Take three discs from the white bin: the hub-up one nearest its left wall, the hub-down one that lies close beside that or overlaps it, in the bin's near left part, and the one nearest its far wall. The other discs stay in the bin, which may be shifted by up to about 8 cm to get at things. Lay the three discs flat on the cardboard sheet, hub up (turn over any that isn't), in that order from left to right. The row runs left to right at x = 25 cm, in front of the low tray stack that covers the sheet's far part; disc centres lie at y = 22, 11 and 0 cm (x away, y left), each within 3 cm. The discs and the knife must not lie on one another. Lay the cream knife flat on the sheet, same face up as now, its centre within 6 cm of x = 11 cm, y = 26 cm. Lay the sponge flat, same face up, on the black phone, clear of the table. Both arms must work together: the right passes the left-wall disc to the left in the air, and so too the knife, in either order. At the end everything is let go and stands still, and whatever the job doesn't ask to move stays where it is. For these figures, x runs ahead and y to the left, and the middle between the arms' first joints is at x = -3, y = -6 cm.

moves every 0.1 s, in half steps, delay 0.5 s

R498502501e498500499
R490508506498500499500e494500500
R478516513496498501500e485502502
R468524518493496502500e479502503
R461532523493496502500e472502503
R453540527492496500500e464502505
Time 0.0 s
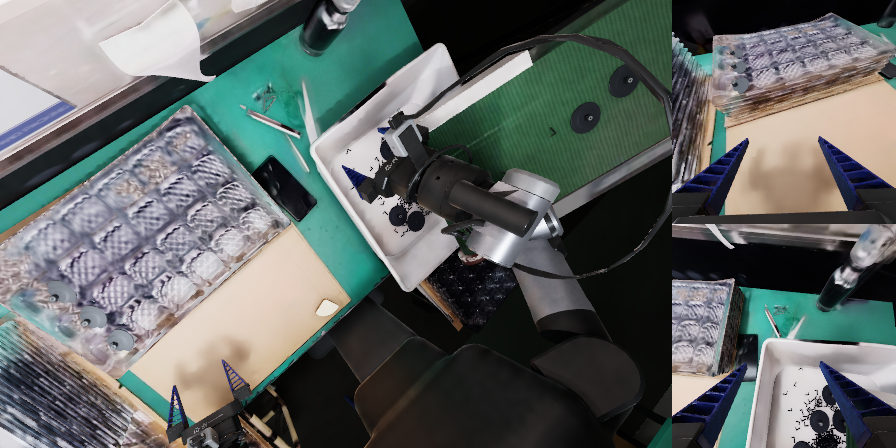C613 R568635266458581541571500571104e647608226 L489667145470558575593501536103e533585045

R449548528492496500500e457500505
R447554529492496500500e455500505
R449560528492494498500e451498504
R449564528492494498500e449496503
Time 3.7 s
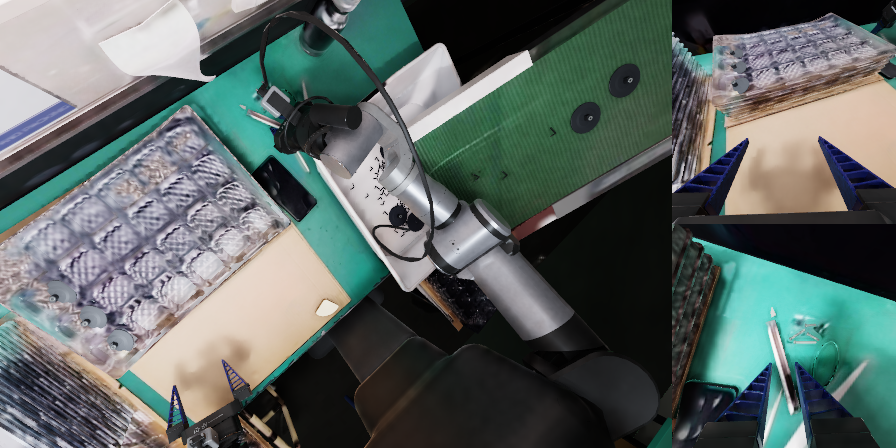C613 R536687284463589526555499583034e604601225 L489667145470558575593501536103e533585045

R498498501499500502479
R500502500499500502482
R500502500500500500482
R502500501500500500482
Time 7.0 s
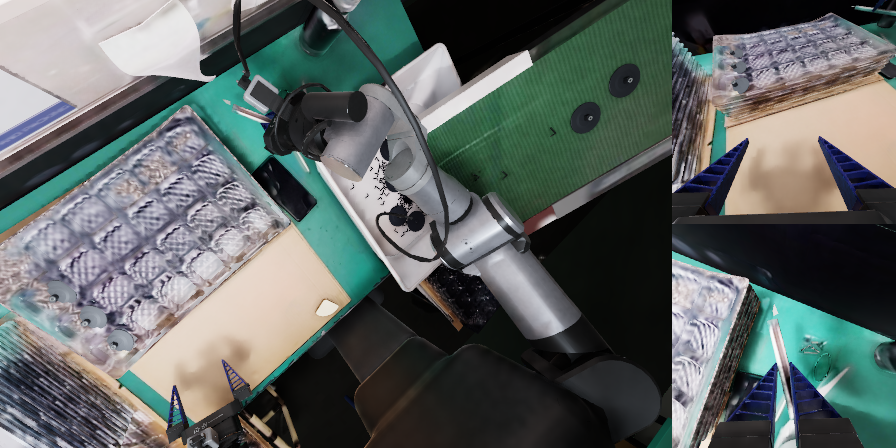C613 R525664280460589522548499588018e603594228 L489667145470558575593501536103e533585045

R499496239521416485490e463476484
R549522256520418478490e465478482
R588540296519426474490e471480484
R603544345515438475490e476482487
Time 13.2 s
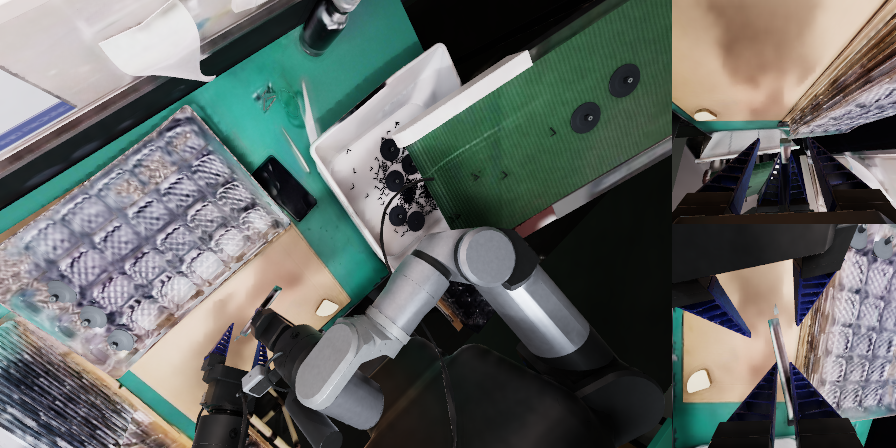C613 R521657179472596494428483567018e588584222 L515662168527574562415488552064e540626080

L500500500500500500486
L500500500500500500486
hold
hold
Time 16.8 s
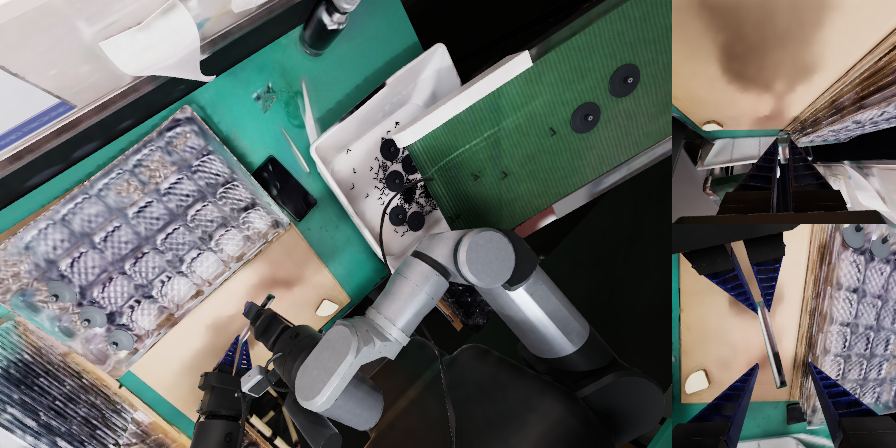C613 R521657180472596496428482567071e587584221 L510671156524578557413491549015e541622074

R503502497
R503502497
R503500497
R503500497
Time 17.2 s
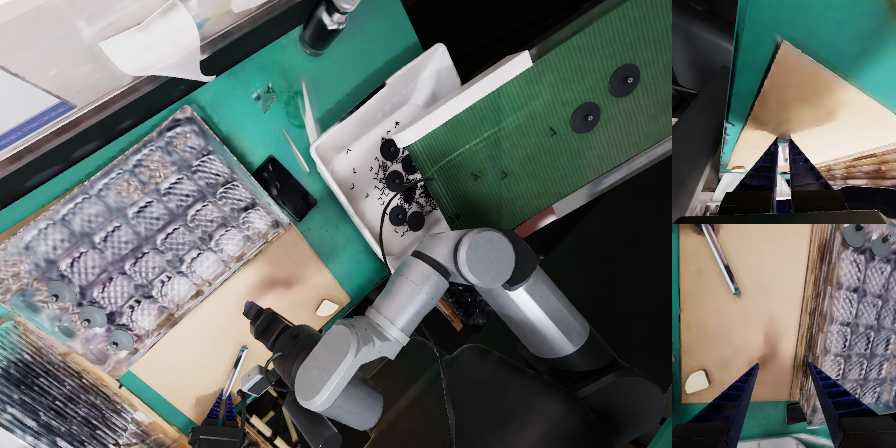C613 R521657180472596496428482567071e587584221 L502688115517590541408500539015e546610059

R503502497
R503502497
R503500497
R503500497
R503502497
R503502497
R503500497
R503500497
R503500497 L500500500500500500540
R503502497 L500500500500500500540
R503502497 L500500500500500500540
L500500500500500500540
L500500500500500500529
L500500500500500500515
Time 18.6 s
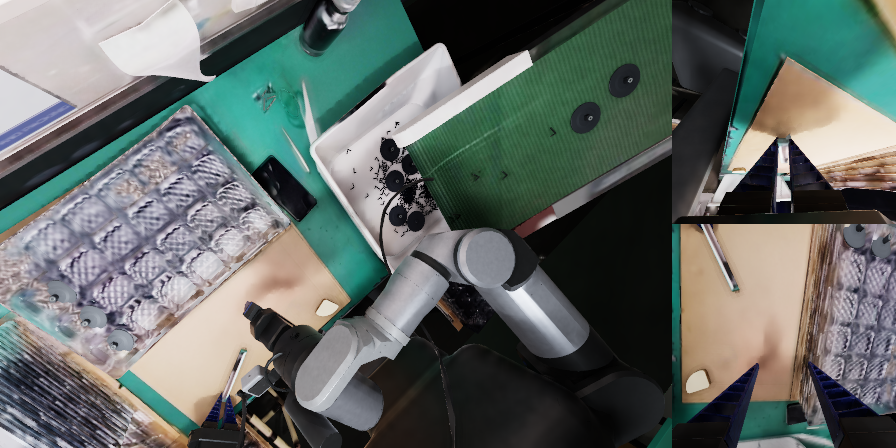C613 R521657179472596495428482567071e587584221 L501688114517590541408500539019e545609058

hold
hold
hold
hold
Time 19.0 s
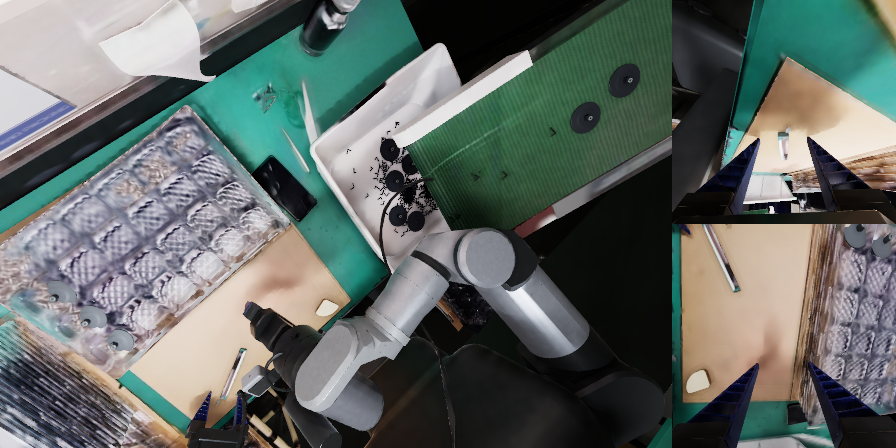C613 R521657179472596495428482567071e587584221 L501688114517590541408500539076e545609058

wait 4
R510510501e509508506
R537538502496496501500e535530518
R576572502492494500500e568556531
R617594488488492497500e597574532
R646596458483488495500e616580525
R661582433477488494500e625574513
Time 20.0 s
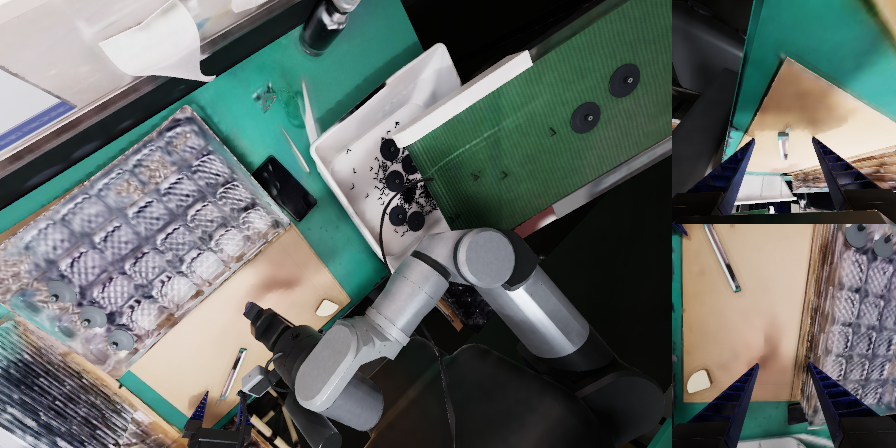C613 R521657179472596495428483567071e587584221 L501688114517590541408500539085e545609058

R654558419474490495500e622562501
R626530422478492496500e601544494
R581512445484496498500e562524494
R531502477494498500500e525508498
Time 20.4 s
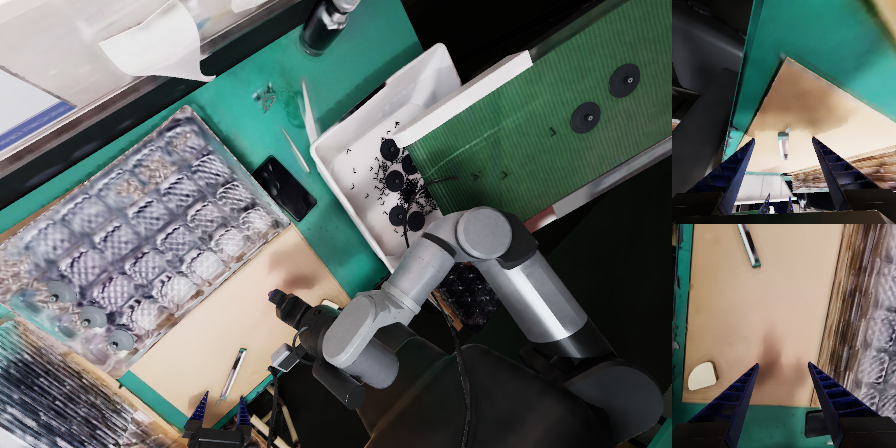C613 R538672177473595488425487565071e602595226 L501688114517590541408500539085e545609058

R504500499
hold
hold
hold
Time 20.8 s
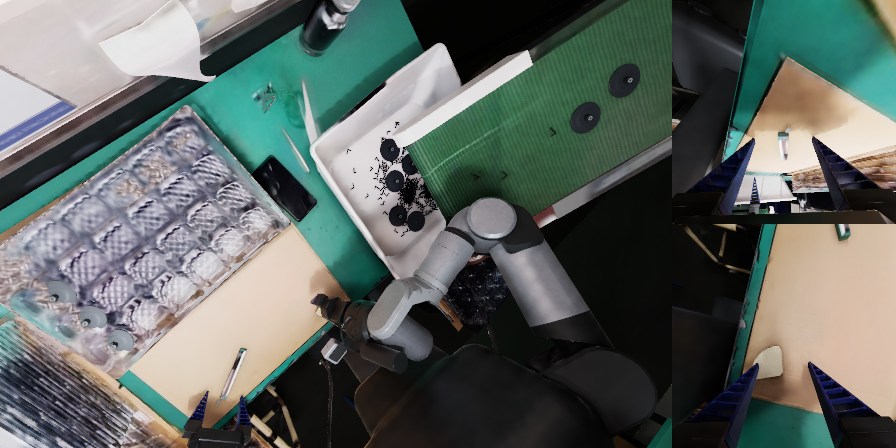C613 R566682163477593471421499561071e624607227 L501688114517590541408500539085e545609058

R499504502
R502508501
R504512499
R502512499
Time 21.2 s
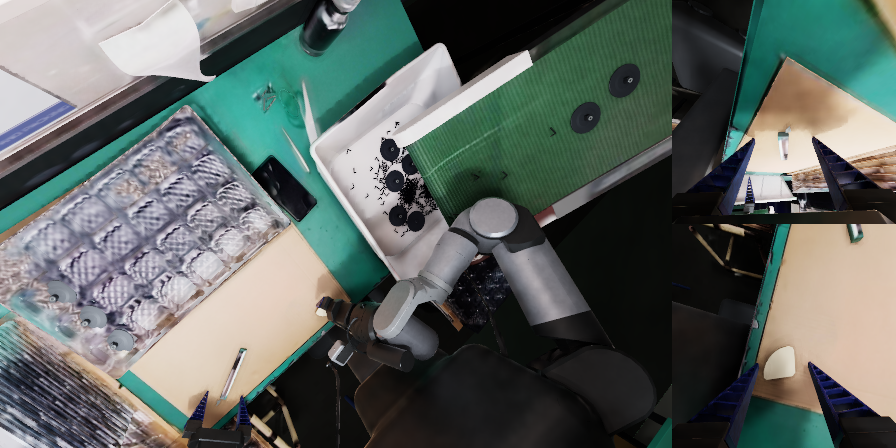C613 R568682161477592470420500560071e626608227 L501688114517590541408500539085e545609058

R502510501
R502510499
R502510499
R502510499
R502510499
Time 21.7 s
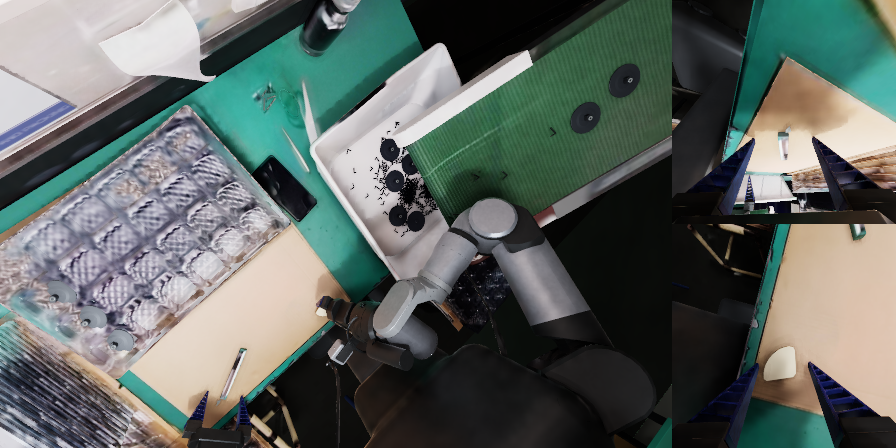C613 R568684161477592470420500560071e627608227 L501688114517590541408500539085e545609058

R502510499
R502510499
R502510499
R502506499500500500460
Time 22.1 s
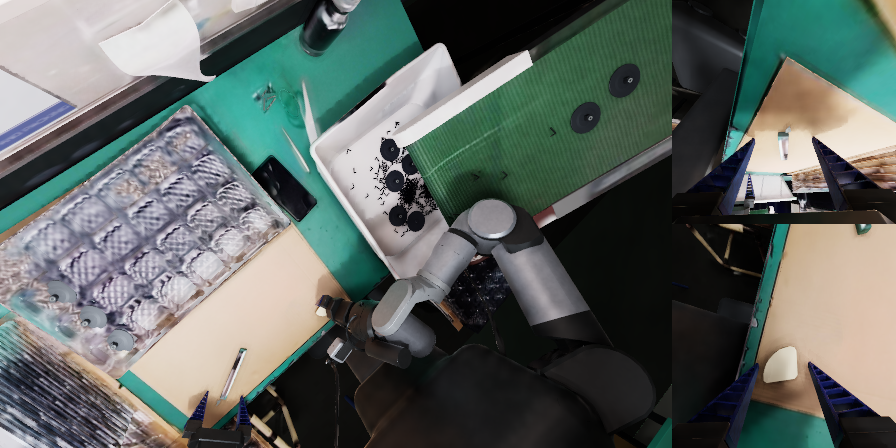C613 R569685161477593470420500560071e627609226 L501688114517590541408500539085e545609058

R500504500500500500460
R500502500500500500473
R500502500500500500492
R501500498500500500492
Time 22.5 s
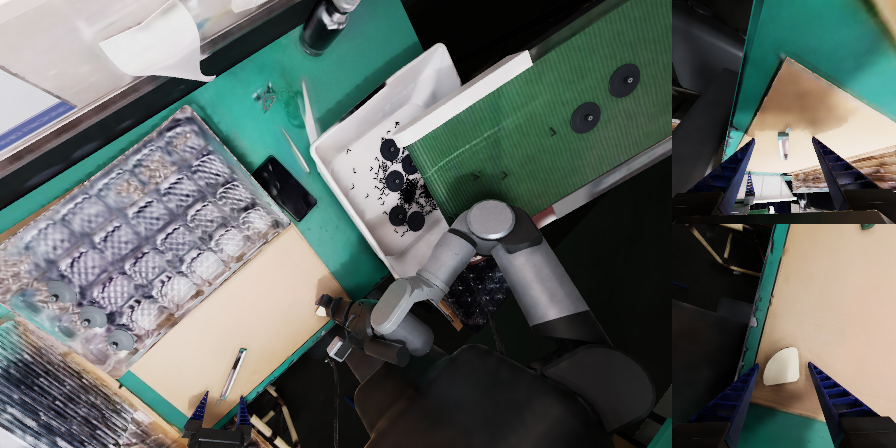C613 R569687161477593470420499560071e628609226 L501688114517590541408500539085e545609058

R501500498500500500492
hold
hold
hold
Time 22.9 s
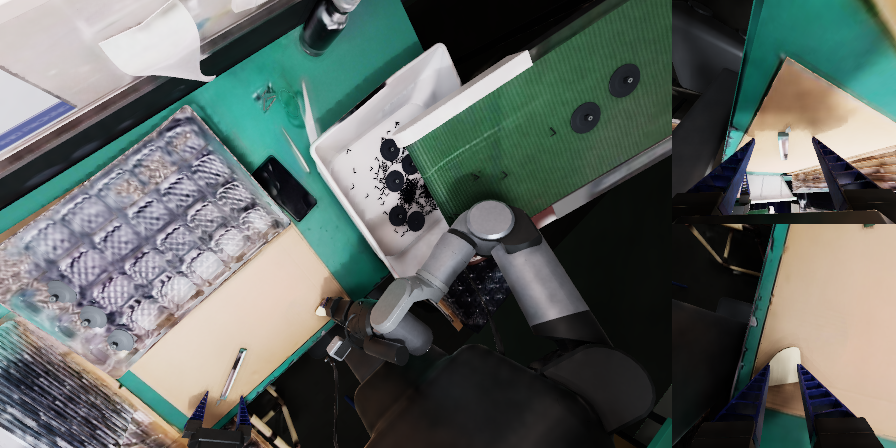C613 R569688161477593470420499560039e629609226 L501688114517590541408500539085e545609058

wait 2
R500496523501504498490e508490508
R497482580501518496490e529468531
R491458649505532495490e554438552
R487430687509538498490e567418557
R489410688512538503490e571408550
R493410658511530505490e563416535
R496434598507518506490e540444519
R497470543503508503490e519474507
R497492510
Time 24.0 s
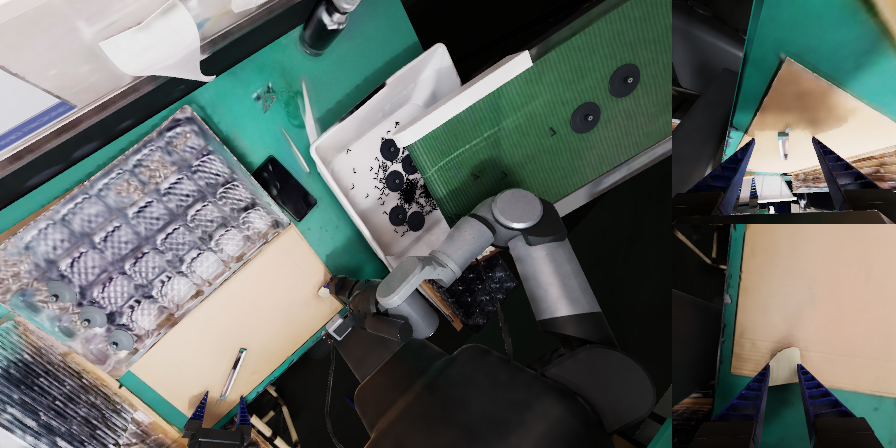C613 R570682180476594475431502572038e636602232 L501688114517590541408500539085e545609058

R497496503
R498498501
R498498501
R497498503
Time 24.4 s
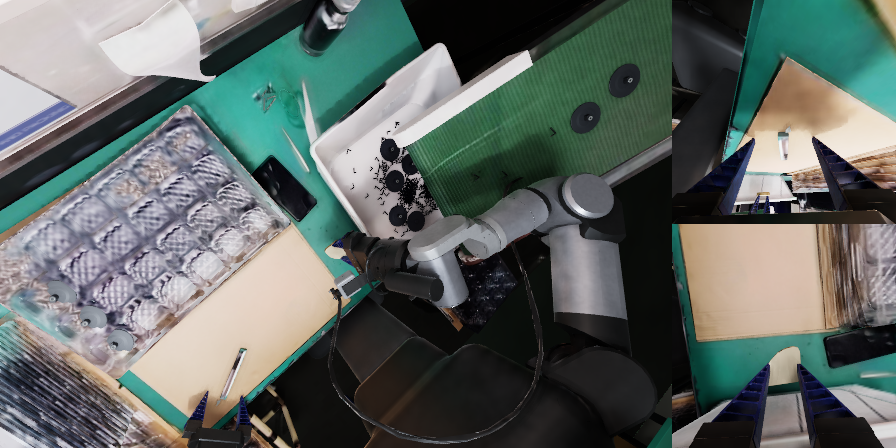C613 R570668207471594485445496583038e646588239 L501688114517590541408500539085e545609058

R497498503
R497498503
R497498503
R497498503
R498498501
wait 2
R497500503e500500500
R491506510e494502500
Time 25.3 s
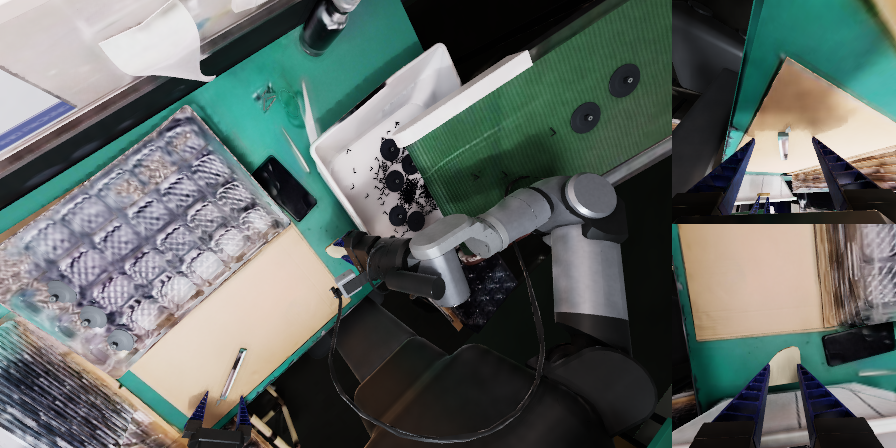C613 R570668207471594485445496584038e647587239 L501688114517590541408500539085e545609058

R482516522501498498490e484504500
R475524531e475508502
R471530540499500496490e469508500
R467534547498500493490e461510500
R461534554e457510499
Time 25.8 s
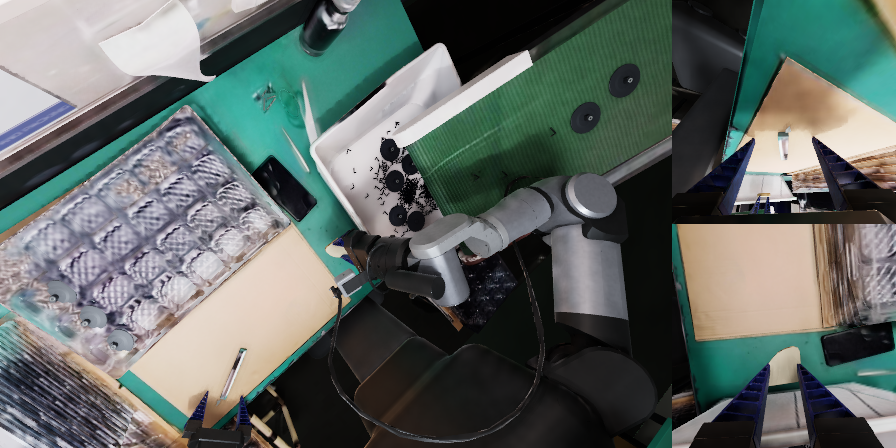C613 R569668208471594485445496584038e646587239 L501688114517590541408500539085e545609058

R458536557497500497490e455508498
R457534559e451508497
R456530563499502498490e449506497
R459528559e448504494
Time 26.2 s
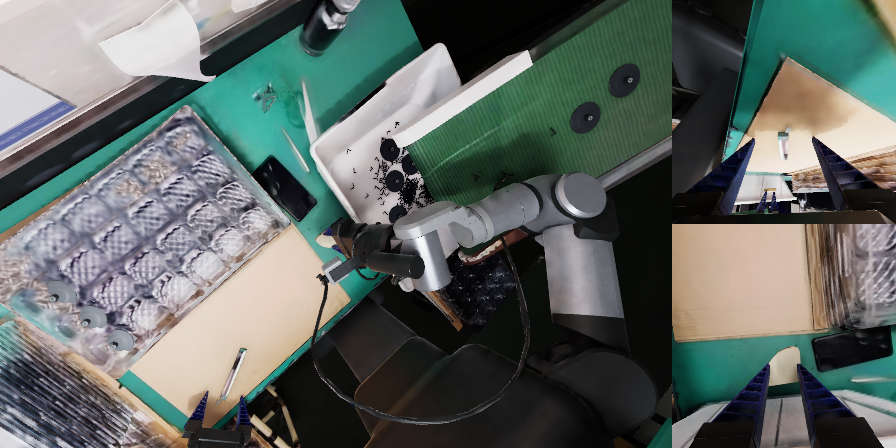C613 R564673214473595484444498583038e641589239 L501688114517590541408500539085e545609058

R460524558500504500490e450504493
R465520555e455502492
R468518551e457502491
R472514544499502502490e463500492
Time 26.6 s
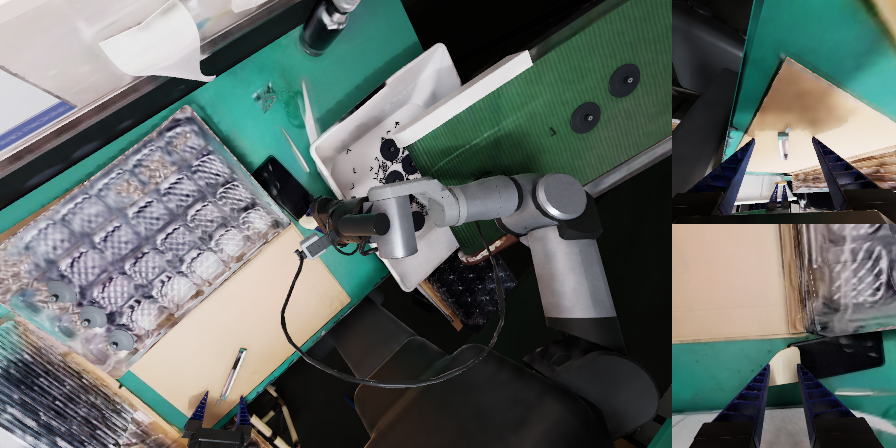C613 R555679226475595482443501582038e632590239 L501688114517590541408500539085e545609058

R478510537e473500493
R486506529502504501490e481500495
R491502516e490498497
R496500507e498498499
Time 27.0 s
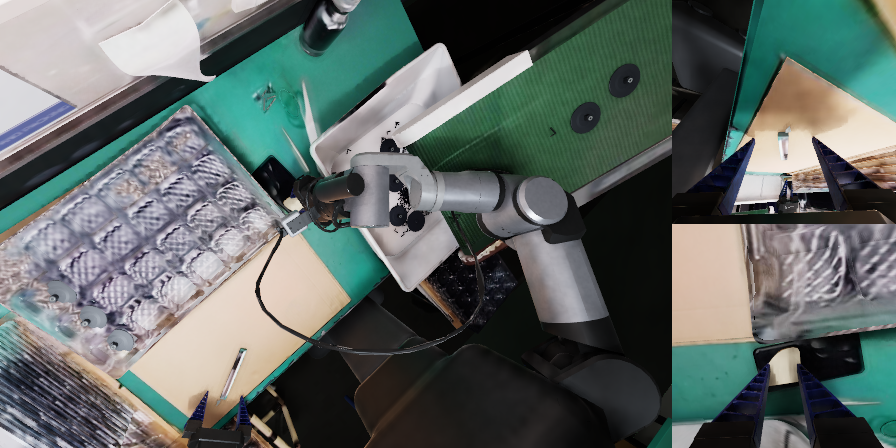C613 R546684236475595482443501582038e622591237 L501688114517590541408500539085e545609058

hold
hold
hold
hold
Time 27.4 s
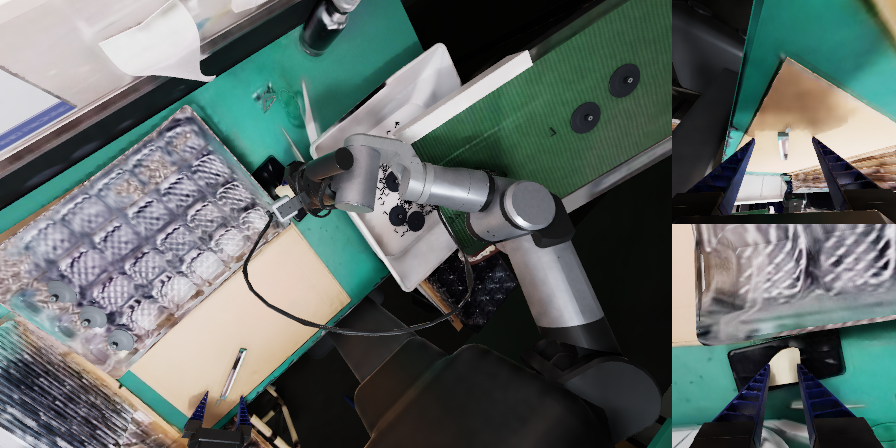C613 R542685243474595482445500583038e616591236 L501688114517590541408500539085e545609058

R500502500500500500539
R500502500500500500539
R501502498500500500528
R501500498500500500509
hold
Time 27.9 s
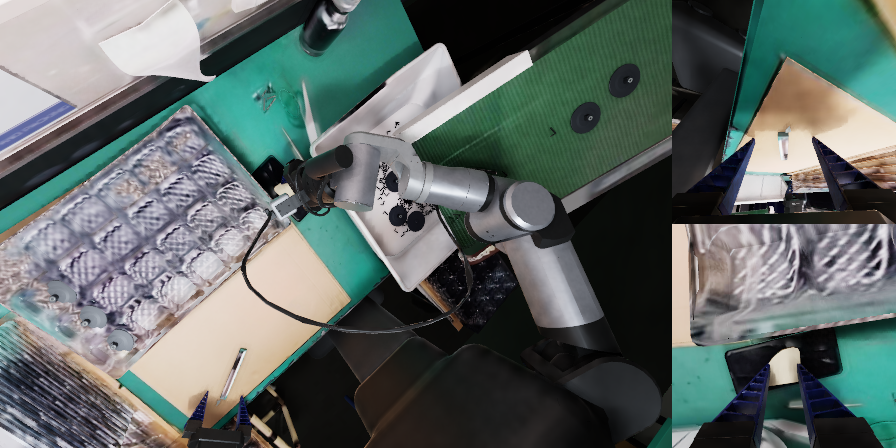C613 R542685244473595482445500583038e616591236 L501688114517590541408500539085e545609058

hold
hold
hold
hold
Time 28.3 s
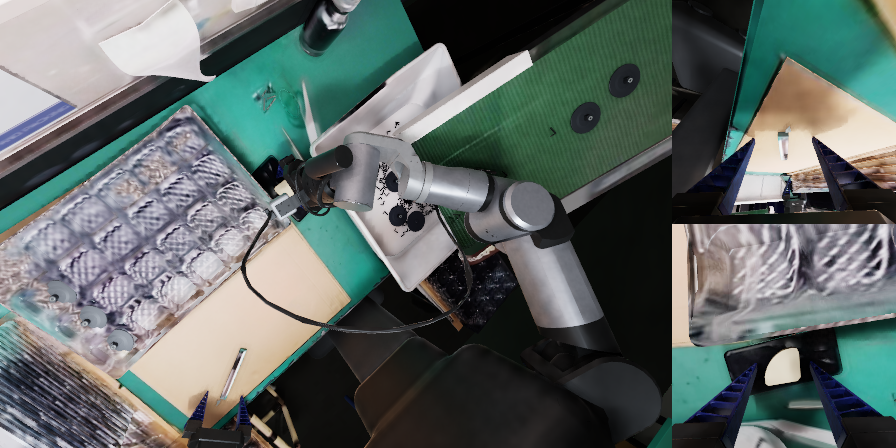C613 R542685243473595482445500583075e616591236 L501688114517590541408500539085e545609058

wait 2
R506490502498502499500e507496504
R519460499495506495500e519482513
R536420497492512490500e535464524
R551384497495516486500e548446531
R568368500498516483500e556436530
R579366500505514483500e558436524
R582378503511514482500e556440517
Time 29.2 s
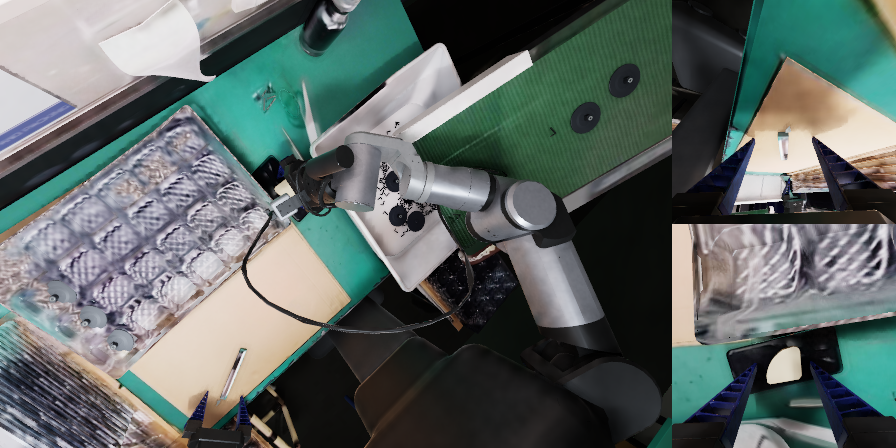C613 R543684243474595482446502584076e617590237 L501688114517590541408500539085e545609058

R572404503512510485500e543452511
R545440502509504490500e526470505
R516474500e510488503
R502492499
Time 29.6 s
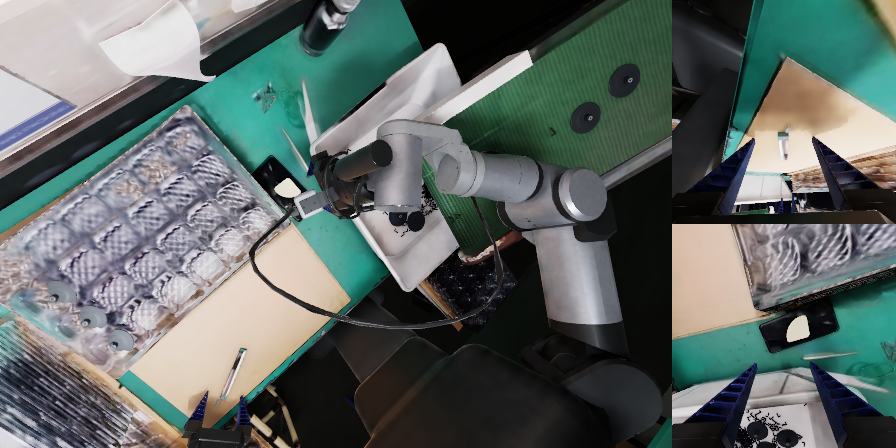C613 R555665243483597481457510590076e626581242 L501688114517590541408500539085e545609058

R500498500
hold
hold
R509512498502504499500e506504500
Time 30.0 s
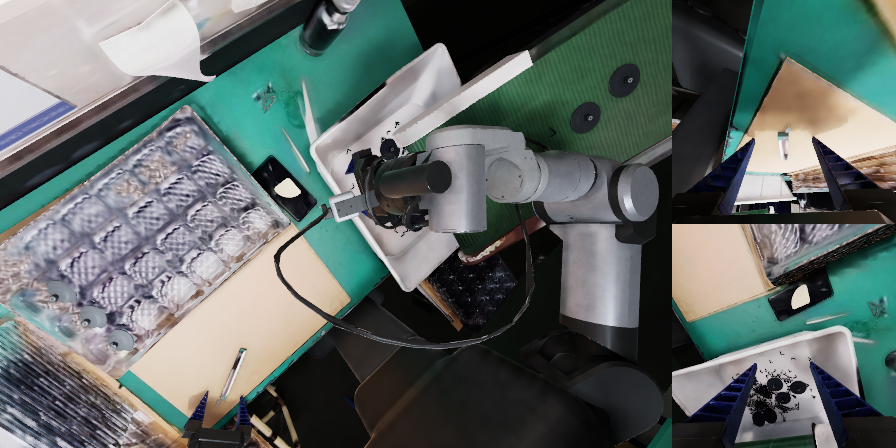C613 R569645244493599489465507593076e635571244 L501688114517590541408500539085e545609058

R535550493508510494500e519512499
R565588480513516489500e532520496
R583604460512518487500e539526494
R578590448507512489500e535522493
R555558457502506494500e524514494
R524524480e511506497
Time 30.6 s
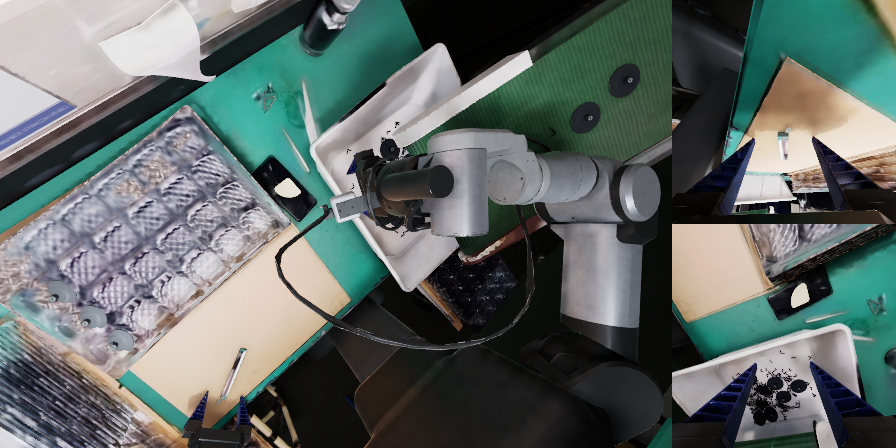C613 R571647244493599492468505595076e636572244 L501688114517590541408500539085e545609058

R505506495
hold
hold
hold
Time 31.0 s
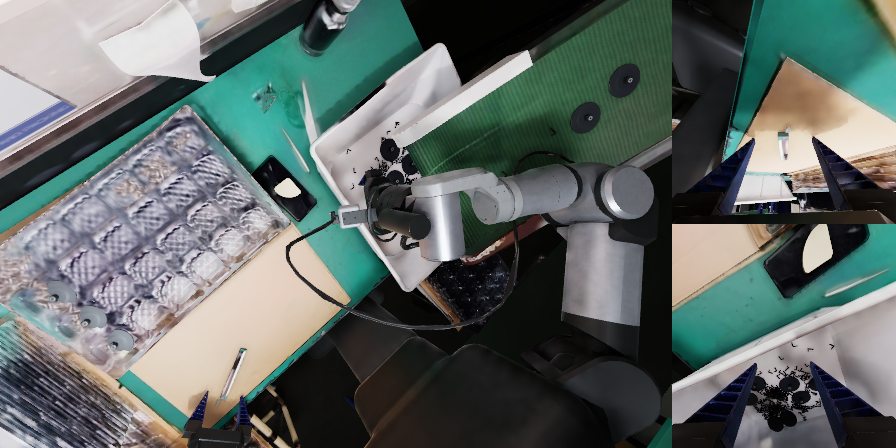C613 R585665237500600500479500598076e643576243 L501688114517590541408500539085e545609058

R499500498
R495500497
R489500493
R486500490
R479500486
R472500482
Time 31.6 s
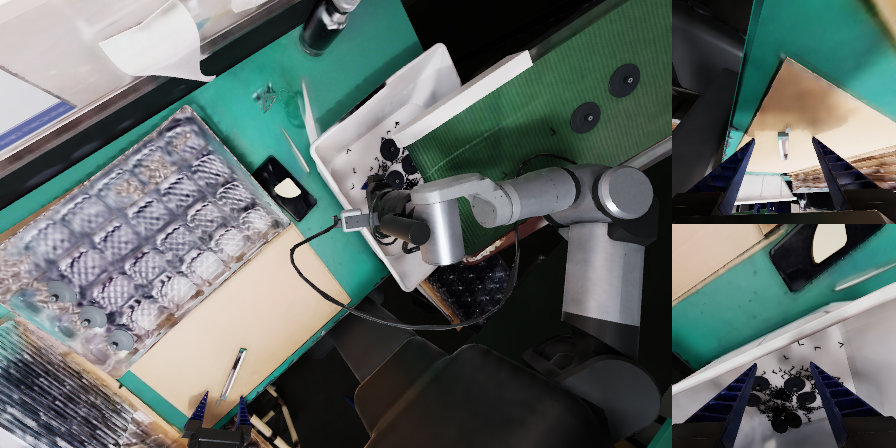C613 R587666236500600500480500598076e644576243 L501688114517590541408500539085e545609058

R476500483
R477500484
R477500484
R474500481
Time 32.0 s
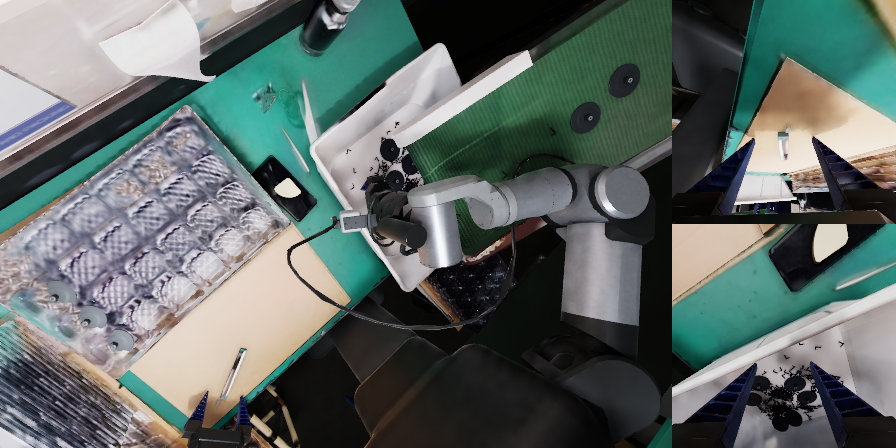C613 R587666235502600501480500598076e642577243 L501688114517590541408500539085e545609058

R481500487
R483500487
R481500487
R477498486
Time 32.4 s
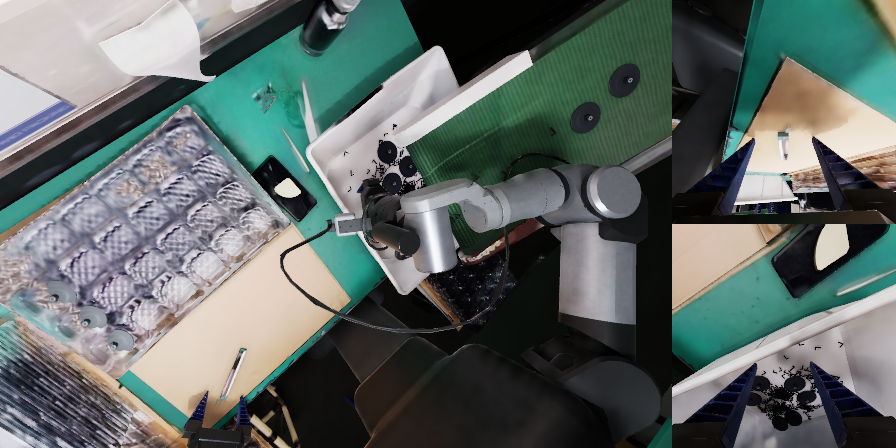C613 R584666233502600501480500598076e640578243 L501688114517590541408500539085e545609058

R479498486
R485500488
R485500488
R483500487
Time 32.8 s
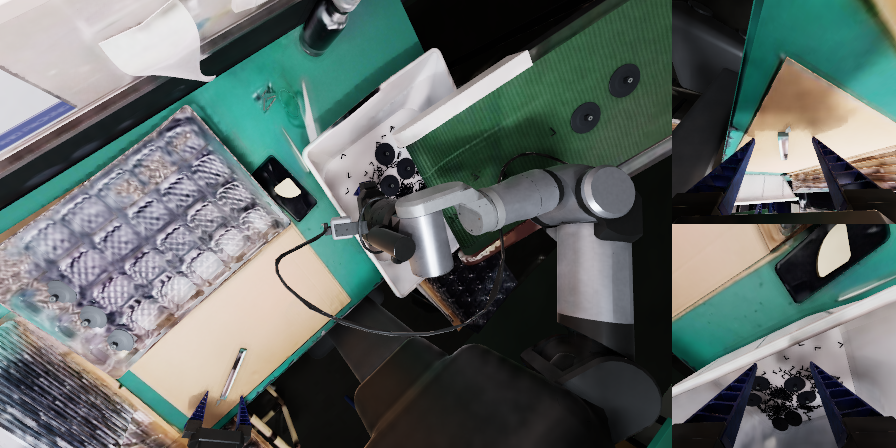C613 R582666232502600501480500598076e638579243 L501688114517590541408500539085e545609058

R481500485
R481500487
R483498487
R485498488
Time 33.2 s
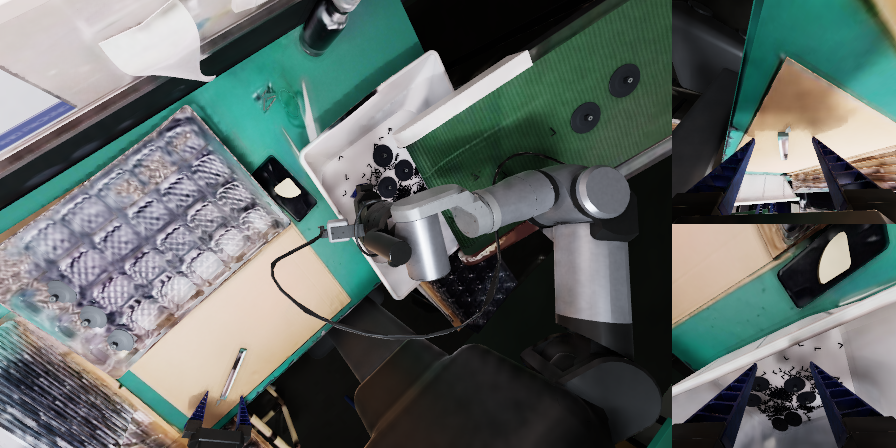C613 R580666231501600501480500598076e636579243 L501688114517590541408500539085e545609058

R485498488
R483500487
R483500487
R483500487
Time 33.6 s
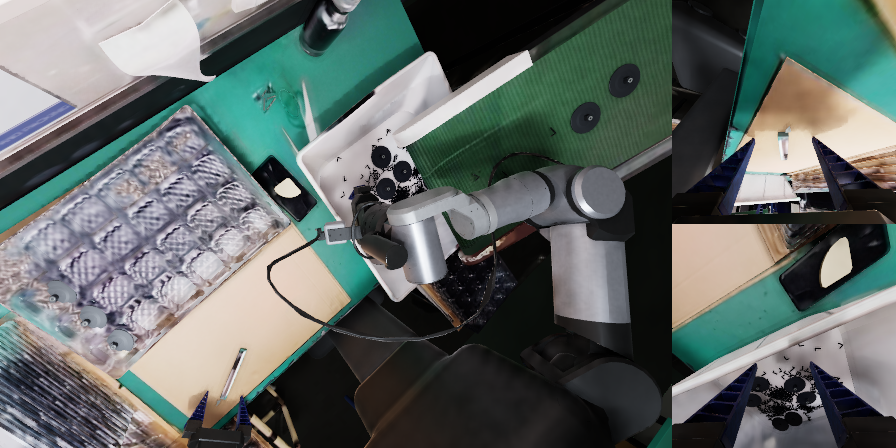C613 R579667230501600501480500598076e634580242 L501688114517590541408500539085e545609058

R484500490
R488498493
R489498493
R489498493
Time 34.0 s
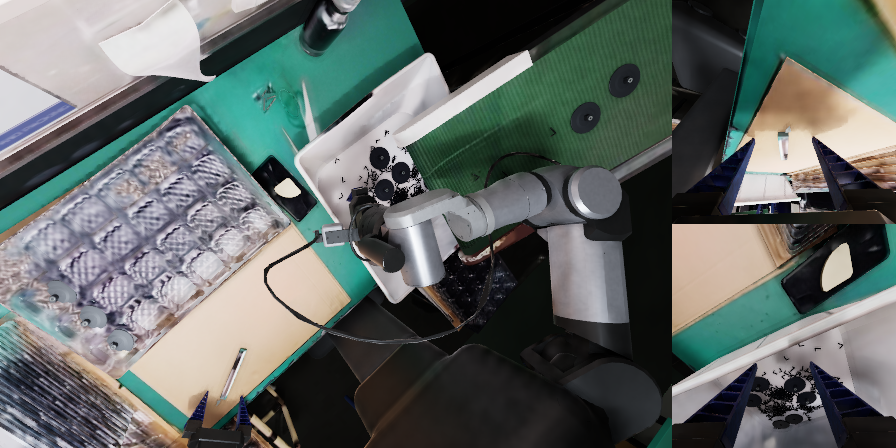C613 R578666229501600501480500598076e633580242 L501688114517590541408500539085e545609058

R489498493
R489498493
R489498493
R489498493
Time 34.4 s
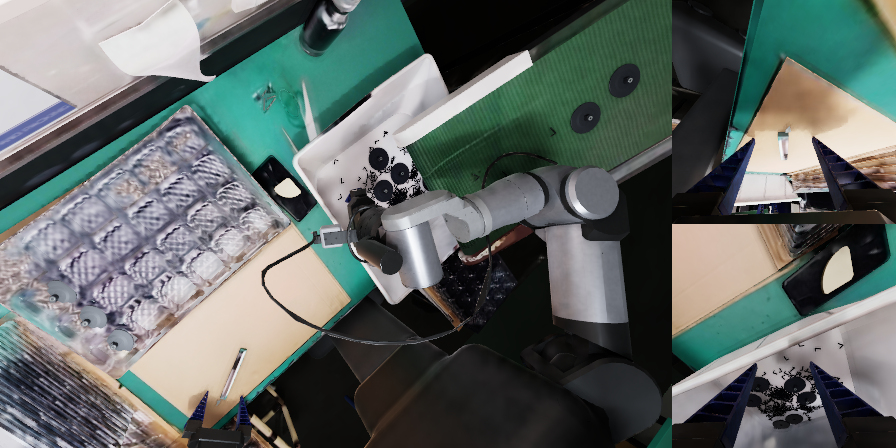C613 R577667228501600501480500598076e633580242 L501688114517590541408500539085e545609058

R489498493
R489498493
R489498493
R489498493
R489498493
R519508493499510496500e506498502
R582526487496532482500e529492501
R637536483495548472500e549486503
R625528488497540472500e545488502
R556510490497516487500e518494501
R511502497
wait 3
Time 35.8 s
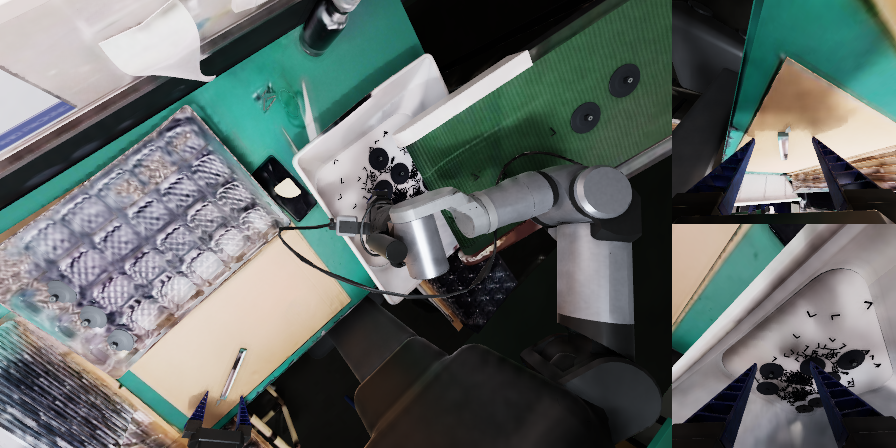C613 R592671226512599498502502600076e637579243 L501688114517590541408500539085e545609058

R536514489498512491500e513506497
R619546459495540472500e540520490
R686562430492558454500e560528483
R663544434492548459500e552522483
R575518468497520481500e525510492
R514504493
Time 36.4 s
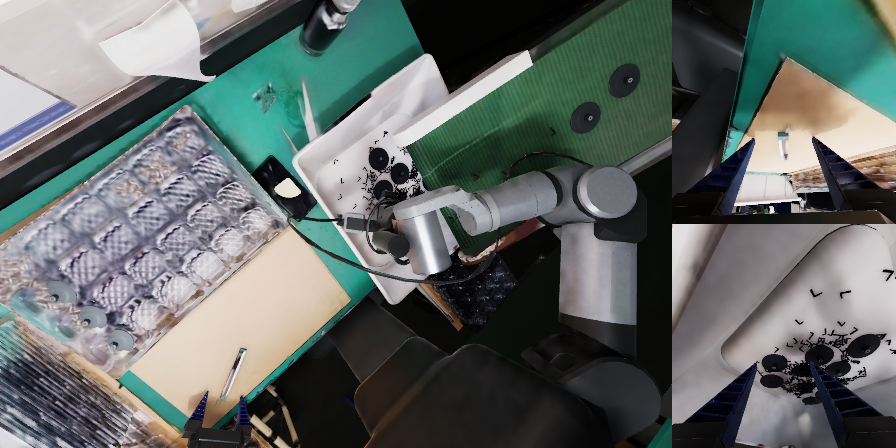C613 R600672225518598495510503599076e641579242 L501688114517590541408500539085e545609058

hold
hold
hold
R502504501
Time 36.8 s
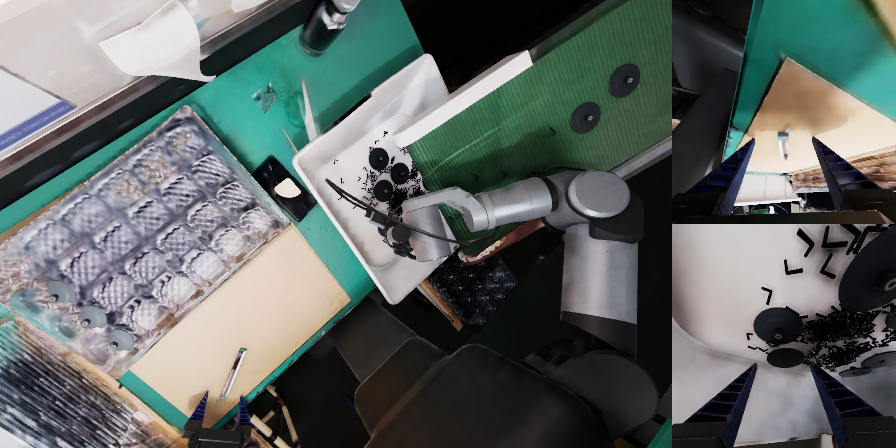C613 R628681214538591483541500591076e649582240 L501688114517590541408500539085e545609058

R504508499
R507512498
R507510498
R507510498
R505510497
R505508497
R505508497
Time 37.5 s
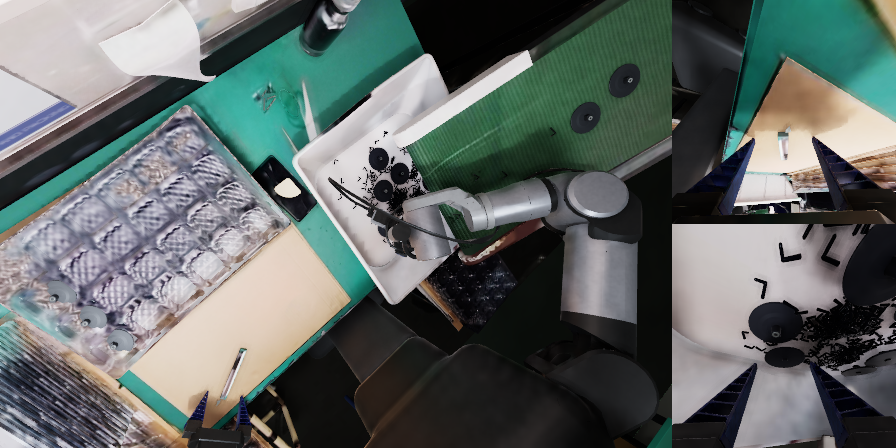C613 R629682214538591482542500591076e649583240 L501688114517590541408500539085e545609058

R505508497
R505508497
R505508497
R505508497
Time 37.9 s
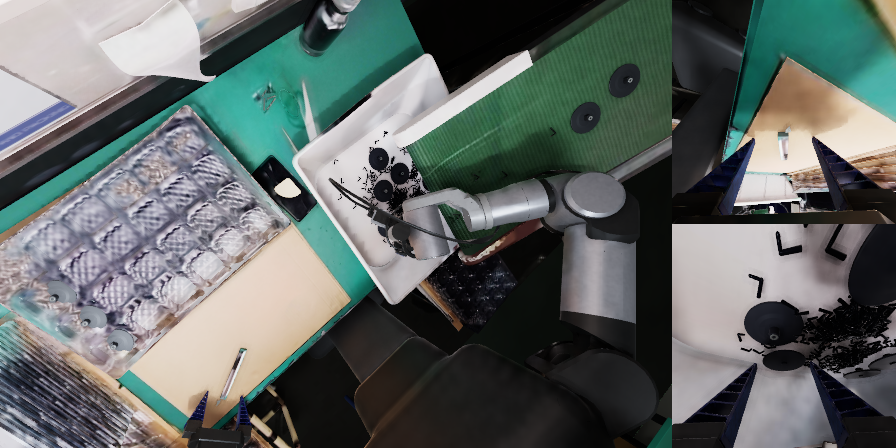C613 R631684214539591482542500591076e650584239 L501688114517590541408500539085e545609058

R505510497
R505510497
R505506497500500500460
R502502499500500500460
